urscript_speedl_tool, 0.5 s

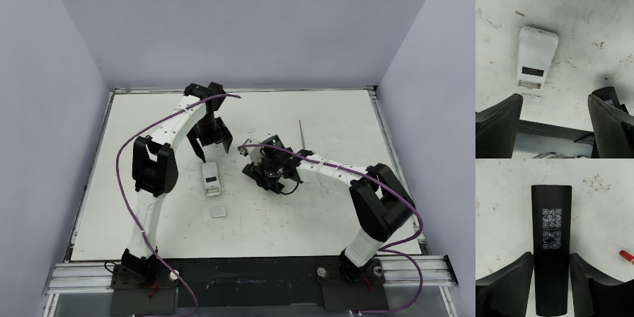R 73 897 475, -43 82 37, 59 -5 81, 40. L -93 848 543, 1 100 0, 90 0 44, 80. Camera 950, -1 85 52, 100 2 0

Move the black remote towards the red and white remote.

speedl(in_tool([-0.018, -0.003, 0.026, 0.00, 0.00, 0.00]), a=5) # right
rq_move(185) # right
speedl(in_tool([0.000, 0.000, 0.000, 0.00, 0.00, 0.00]), a=5) # left
rq_move(30) # left
